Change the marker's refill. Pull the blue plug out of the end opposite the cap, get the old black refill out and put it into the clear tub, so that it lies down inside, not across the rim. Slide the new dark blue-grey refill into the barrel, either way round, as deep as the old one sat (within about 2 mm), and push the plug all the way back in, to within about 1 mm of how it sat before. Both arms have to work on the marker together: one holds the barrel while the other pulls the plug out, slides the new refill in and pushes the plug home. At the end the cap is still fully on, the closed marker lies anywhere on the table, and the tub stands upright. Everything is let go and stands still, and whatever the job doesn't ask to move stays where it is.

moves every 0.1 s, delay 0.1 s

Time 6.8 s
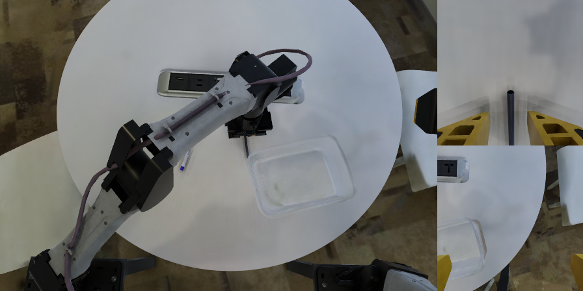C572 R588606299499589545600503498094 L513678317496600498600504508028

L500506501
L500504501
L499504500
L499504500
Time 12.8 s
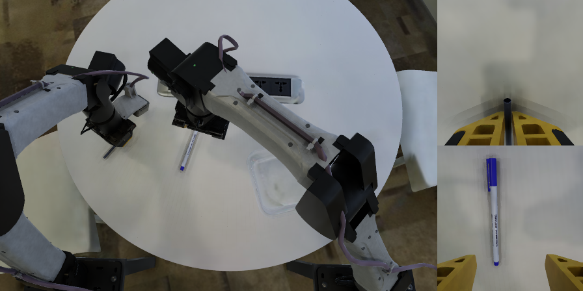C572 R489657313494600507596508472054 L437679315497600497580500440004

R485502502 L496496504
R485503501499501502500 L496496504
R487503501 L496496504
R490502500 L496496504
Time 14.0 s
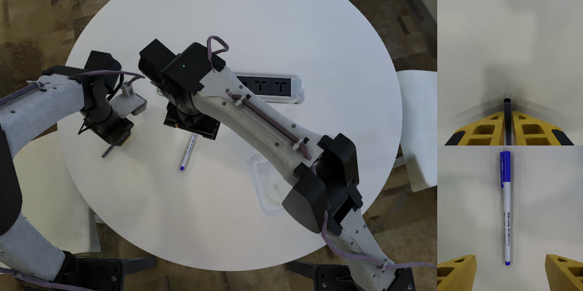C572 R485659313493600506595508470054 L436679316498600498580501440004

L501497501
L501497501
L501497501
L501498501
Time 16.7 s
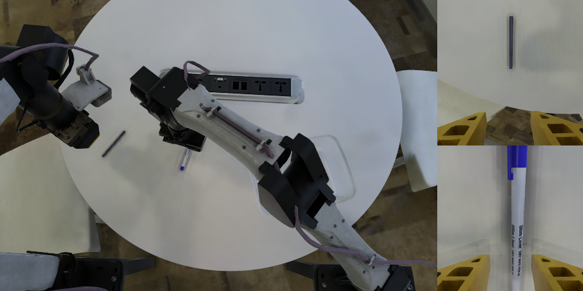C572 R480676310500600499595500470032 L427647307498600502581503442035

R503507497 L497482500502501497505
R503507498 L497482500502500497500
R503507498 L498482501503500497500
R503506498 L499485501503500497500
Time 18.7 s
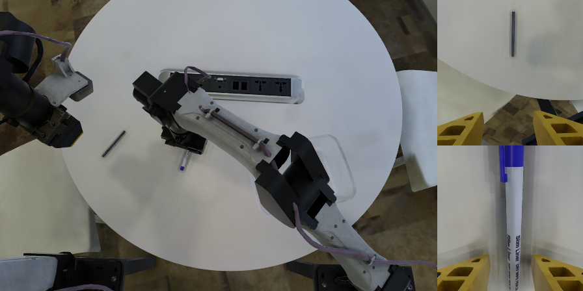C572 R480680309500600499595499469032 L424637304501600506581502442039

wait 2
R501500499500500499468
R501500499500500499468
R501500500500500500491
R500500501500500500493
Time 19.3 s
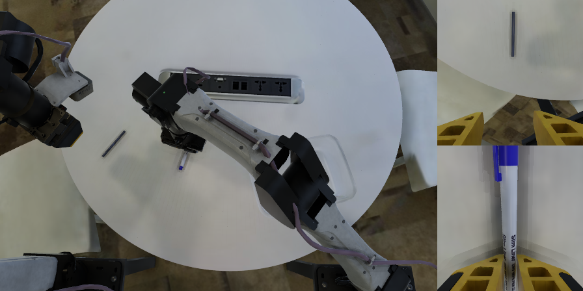C572 R480680309501600499595499469008 L424637304501600506581502442039

R501500500499500500493
R501500501500500500493
R499489501500504507493 L511502500
R499478502501507514493 L523503500
R499472502500509520493 L533504500
R498466506500511524493 L536506500
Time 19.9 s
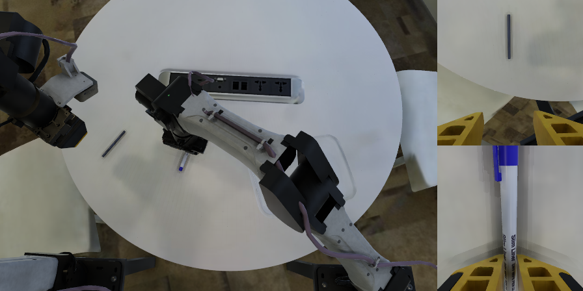C572 R480679309495600501594505467008 L428637304502600506580502440039

R498463510501511526493 L536507500499497500500
R496461511501511527493 L535508502499496500500
R496462510501511526493 L536508504500496500495
R495464510500511527493 L536507505501496500495
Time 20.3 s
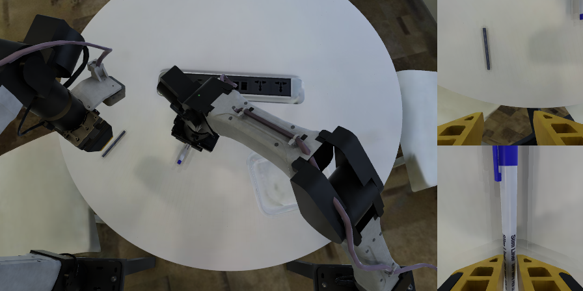C572 R481675312473596506586527457008 L439638303502600504579501439038

R496466510500510527493 L537507504501496501500
R497465511499510527493 L536507504500496501500
R497465510499510526493 L536507504500496501500
R496464510500509526493 L535507504501495501500
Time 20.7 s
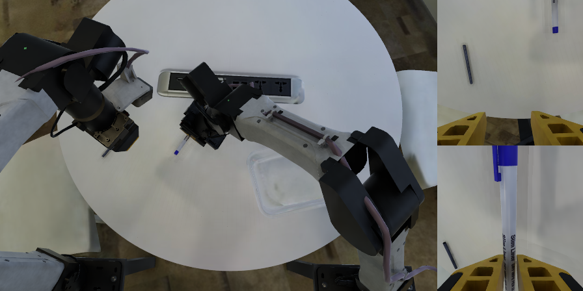C572 R481671315451586512571548448008 L451639303502600504579500439035

R496468506500506520493 L524506504502496501500
R497469506499505518493 L521506504502496501495
R496468508501505519493 L520506505501496502500
R497467509501506519493 L522506505501497502500
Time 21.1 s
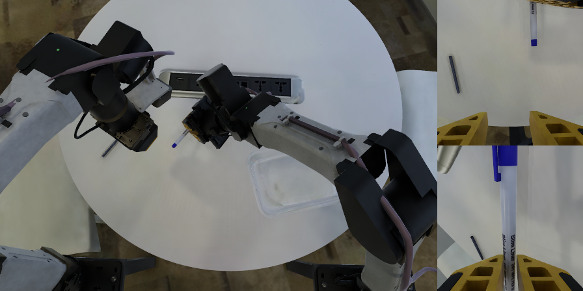C572 R481668317438576518556559443008 L459640303503600504580500440032

R498470506501504514493 L515506504501498502500
R498469507501504515493 L511506505501498502500
R497468509502504517493 L510506508502498502500
R499468510502505517493 L511508508
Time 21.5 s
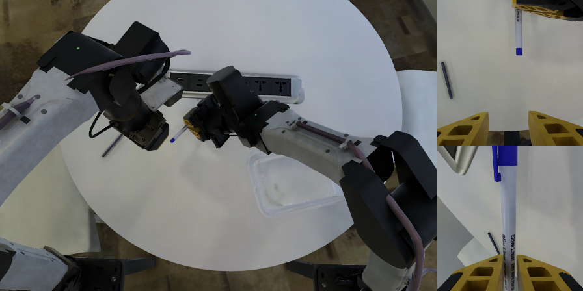C572 R480666319430568522545566440008 L464641303503600503581500441031

R500471507501503514493 L509508507
R499471507502503514493 L508507507
R499469508503504515493 L507507509
R499468509503505516493 L507507509
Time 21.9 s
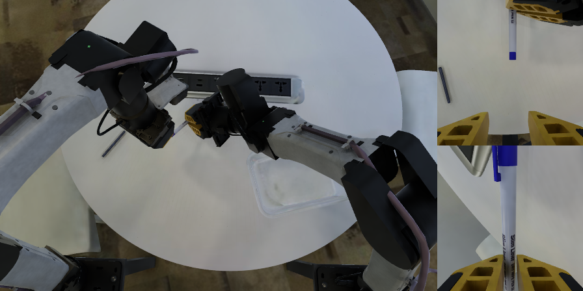C572 R480664321424559527533571438008 L466642305503600503581500441031

R500469508502504515493 L506507508
R500472506501502511493 L505506507
R500474504501500507493 L504505505
R499474504503499506493 L504505504
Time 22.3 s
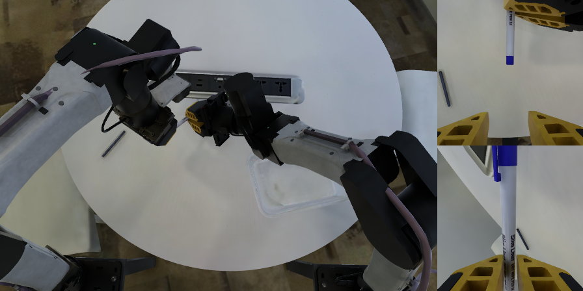C572 R481663322420552531523574436008 L467643306503600503581500441031

R499473505504499506493 L504505504
R499474505504499506493 L504505504
R499473505504498506493 L502504503
R499477504504498504493 L500502502
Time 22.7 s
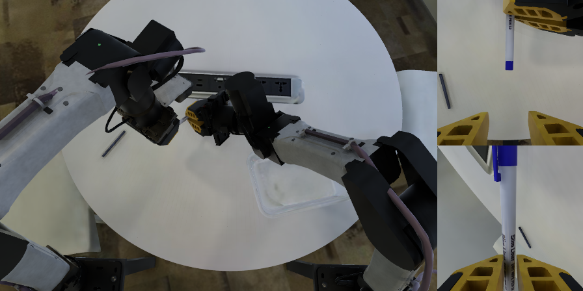C572 R481661322419550531521574436008 L468644307502600504581501441031

R498485503503499503493
R497492502
R497496502
R498497502
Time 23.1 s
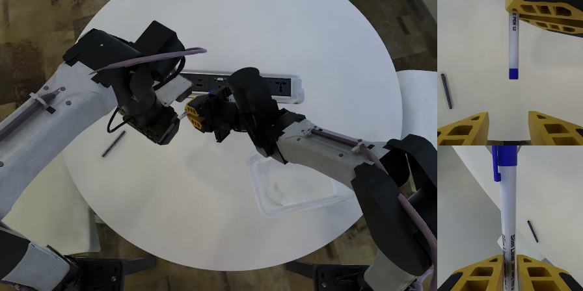C572 R481657323418547532520576438008 L468644307501600505581502442031

R498497502
R498497502
R498497502
R498497502
R499498501
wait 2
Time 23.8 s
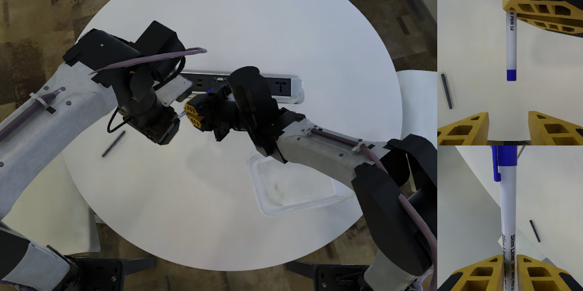C572 R480656323417546532519576438008 L468644307501600505581502442031

hold
L504505503500501499500
L506508505
L506509504499502499500
L505509503499502500492
L505507503499502500492
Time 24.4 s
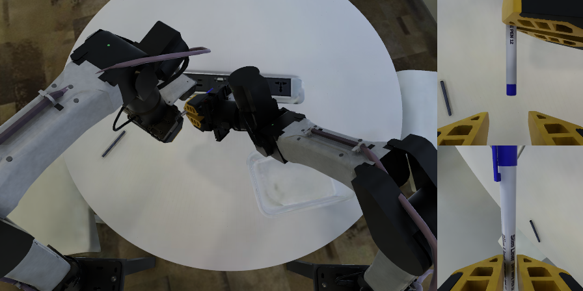C572 R480656323417546532519576438008 L469646309501600506581502442029

L505506503499503500500
L504504503
L504503503
L504503504
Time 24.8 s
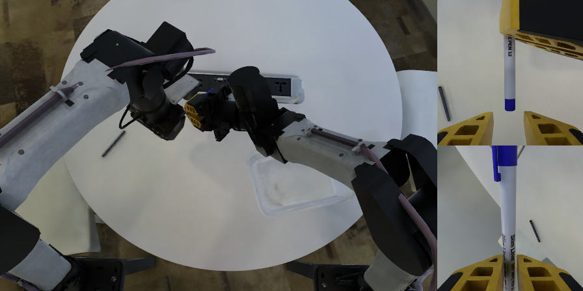C572 R480656323417546532519576438008 L471648310501600505581502441023

L504503504
L503503502
L502501500
hold
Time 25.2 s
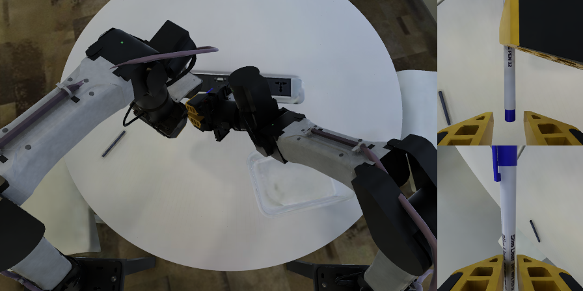C572 R480656323417546532519576438008 L471649312501600505581502441023

hold
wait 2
L501500499500501499477
L500501499500501499477
L500501499500501500494
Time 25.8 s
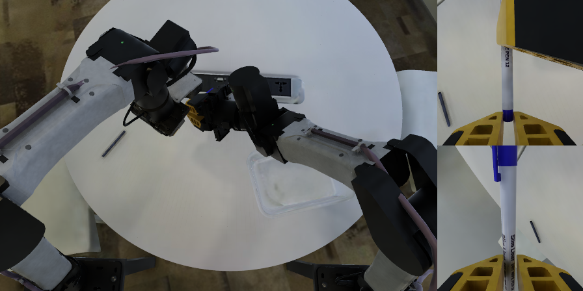C572 R480656323418546532519577439008 L472649312502600505580502440006

L499501499500500500495
L500501499500500500494
R502502503500501499493 L496499495
R504504505500502498493 L493497491499500501494
R507506508500504498493 L490495487
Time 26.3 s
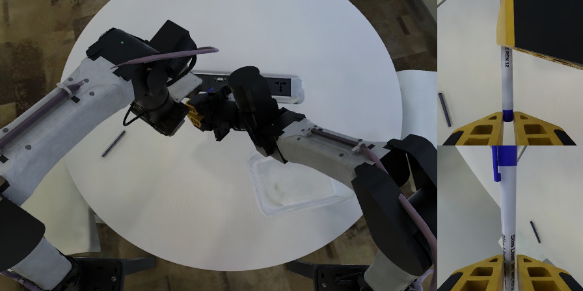C572 R481656323418546533519577439008 L472649312502600506580502440007

R509507511500505497493 L487493483
R512509513499507496493 L485492481498500502494
R515511516499509496493 L484491480497499502494
R520514521500511495493 L484490480497499502494
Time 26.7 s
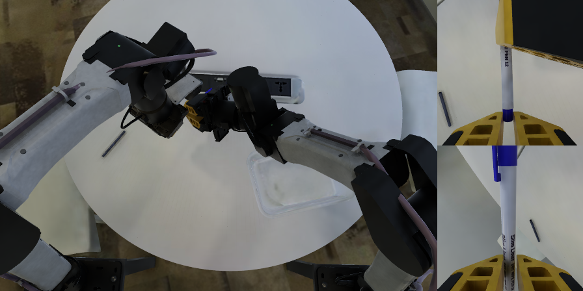C572 R480656323417546532520577439008 L471649311502600507580502439007

R524517524499513494493 L482489477496499503494
R528519528500515493493 L481489476496499503494
R531521531500517492493 L480488474496500503494
R535524534500519491493 L478488472495500504494
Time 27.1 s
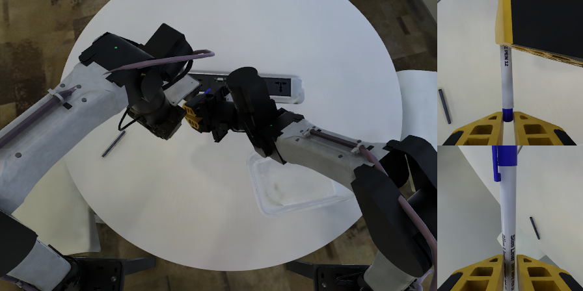C572 R479656322416546530520577440008 L470648310502600507580502440007

R539526538500521490493 L477487472495500504494
R541528539499521489493 L478488473495500504494
R542529540499522489493 L478489471494500504494
R542529541499522489493 L477488470494501504494
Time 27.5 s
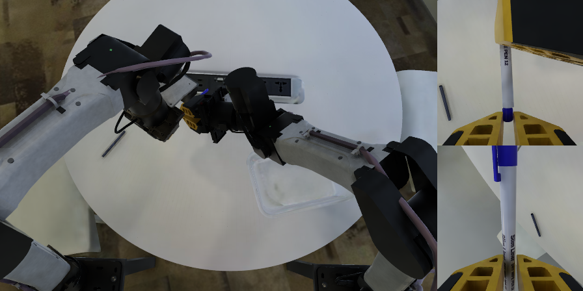C572 R478655321416545530520578440008 L470647309502600507580503440007

R543530541499522489493 L475488469494501505494
R544530542499523488493 L475487467494501505494
R545532544499524488493 L474487467494501505494
R546533545499525488493 L475489469494501505494
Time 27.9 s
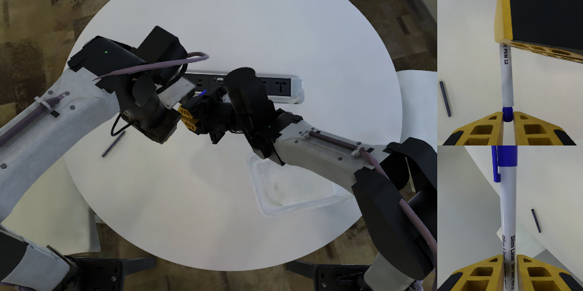C572 R477654320414544528521578441008 L469646308502600508580503441007

R548534546499525487493 L477490471493501505494
R545533544499524488492 L481492474494501503494
R527528523498514492493 L490499487497500501494
R506524500496504495493 L492500490
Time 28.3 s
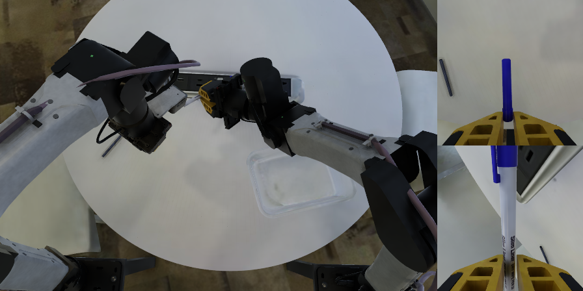C572 R490657334427549547514578439008 L464643301498600503579503439007

R497517491496499498493 L493498492
R496510489496497500493 L496497495
R495506490497497500493 L497498496
R496504493498498501493 L497500497
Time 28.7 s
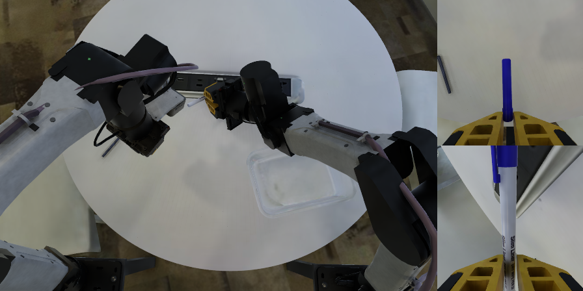C572 R491661334430553548515577437008 L463643300498600502579503439007

R497502495 L498500498
R498501497
R498498499
R498497500
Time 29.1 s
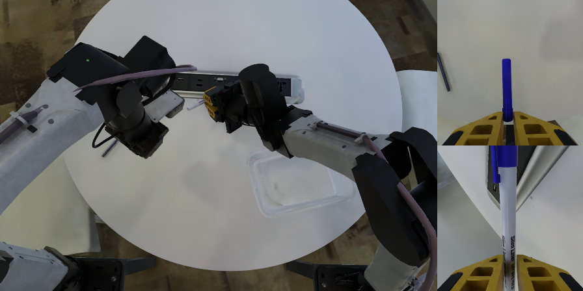C572 R491663333430554547515575436008 L463643299498600501579503439007

R499498500
R499498500
hold
hold
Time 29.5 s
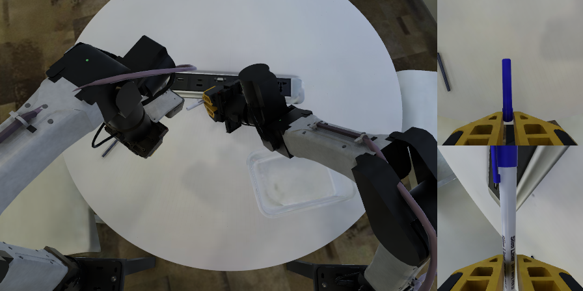C572 R490662332429553547515576436008 L462643299498600501579503439007

hold
R506486496498499497493 L497512503505500497494
R512473492497498494493 L495525505509500493494
R512458494500498495493 L494528505510500492494
R509431502508497499493 L493530503509502492494
R510423504509497499493 L494532504511503492494
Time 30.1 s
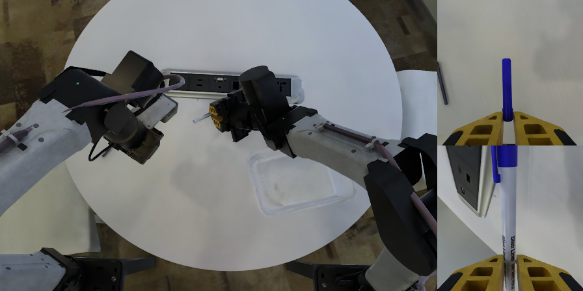C572 R494665325435566537523564427008 L460651300505599511581503441007

R512431504508498498493 L494530503510503493494
R517438503507498497493 L494533502510503492494
R522443499506498495493 L494536505512503490494
R519451501507498497493 L494530501509503493494
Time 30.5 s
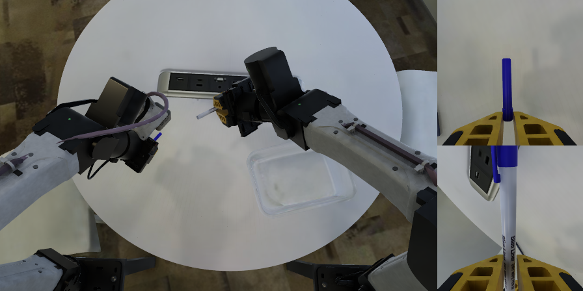C572 R498652322438572532530560425008 L458661303516595527581503442007

R522453500507497495493 L494532499508504493494
R529458494504497491493 L497534504512504491494
R523464498505498494493 L497526501508503494494
R524466499507497492493 L498522494501504498494
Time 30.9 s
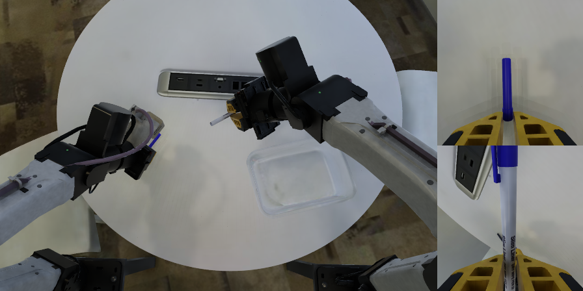C572 R506646316444579525538551423008 L456672304525588539581503442007

R531473493503496488493 L502517499500503499494
R528476496504497489493 L502514501
R528477499506496490493 L501514498
R533481494504496488493 L500511498
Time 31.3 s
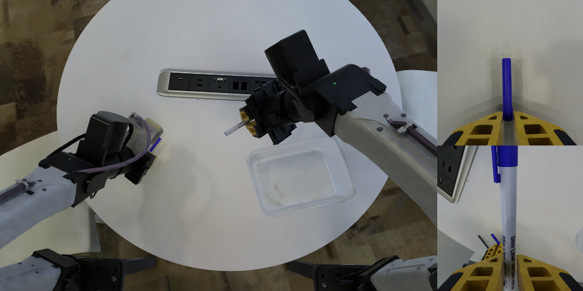C572 R513644310454587517547540421008 L455676304528587541581502441007

R532483494504496488493 L501508500
R532485495505496488493 L501508500
R534489493504495487493 L501508500
R534490492503496488493 L501506499
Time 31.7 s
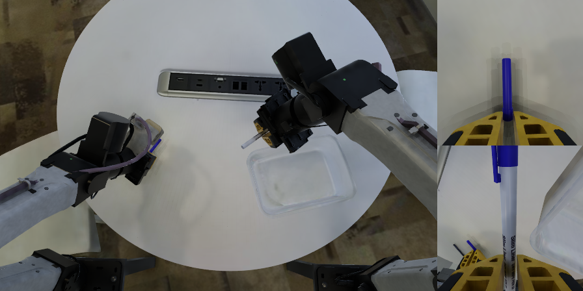C572 R522646304466594508556527421008 L455677304528587540580502440007

R537494491502496486493 L501503499
R540498487501496485493
R538500487500496485493
R540504484499495483493
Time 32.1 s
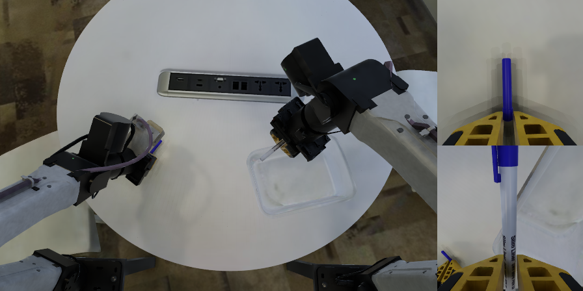C572 R531647299478598502562515423008 L455678304527588539580502440007

R542507482497494481493
R534504488498496485493
R528503495506497485493 L500500500500500500514
R524505497512498484493 L500500500500500500512
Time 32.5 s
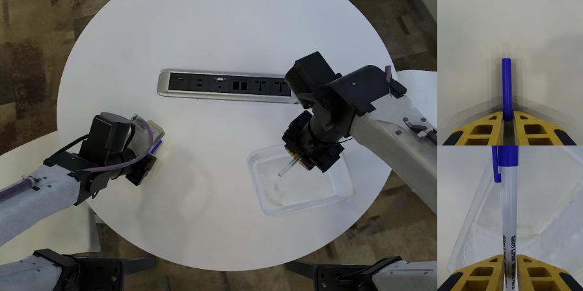C572 R540651293494600495566500425008 L455678304527588539580502440008

R521507498516499482493 L494487500500500500510
R515504501518500481493 L488474500
R513503504519502481493 L476470503502500499506
R514502505519503481493 L470468512507500497506
